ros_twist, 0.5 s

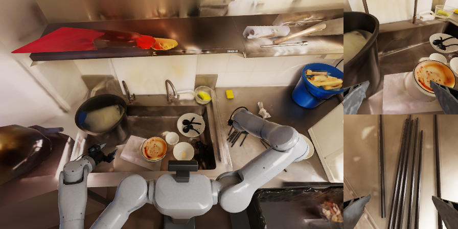R 441 -376 216, 28 -20 -94, -58 -82 0, 77. L 259 395 334, 76 -34 -56, -40 -92 1, 78. Camera -157 21 1302, 55 3 -83, 1 -100 -3

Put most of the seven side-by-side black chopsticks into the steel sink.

right_twist: {linear: {x: 0.016, y: -0.010, z: -0.068}, angular: {x: -0.01, y: 0.00, z: 0.01}}
right_gripper: {position: 0.078}
left_twist: {linear: {x: 0.000, y: 0.000, z: 0.000}, angular: {x: 0.00, y: 0.00, z: 0.00}}
left_gripper: {position: 0.078}
